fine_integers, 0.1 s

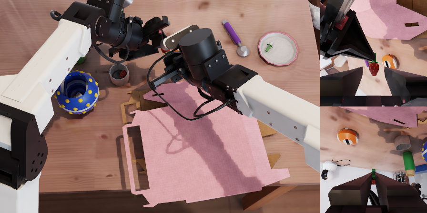R 427 -16 146, 65 37 -66, -50 87 0, 6. L 447 5 158, 16 -68 -72, 4 73 -68, 39. Camera -2 29 885, 39 -2 -92, -4 -100 0
42683,-1591,14587,-5961,22274,2637,552,44656,529,15788,-353,27688,-11015,3946

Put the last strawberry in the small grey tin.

42669,-1572,14587,-5967,22274,2640,0,45039,71,15207,-472,27656,-10916,3929
